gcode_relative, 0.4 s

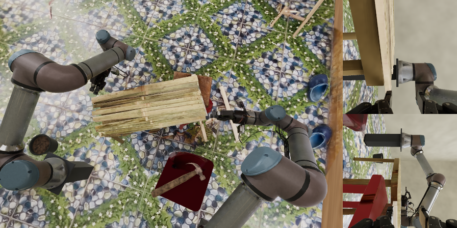R 614 -194 26, -31 95 -2, -1 2 100, 44. L 471 475 33, -99 -11 0, -1 2 100, 44. Camera 286 -87 959, 25 11 -96, 40 -92 0

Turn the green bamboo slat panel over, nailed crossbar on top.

T1 G91 G1 X-5.5 Y19.9 Z-4.3
T2 G91 G1 X-2.6 Y5.7 Z-12.4 A0.0 B0.0 C0.0 S44.2
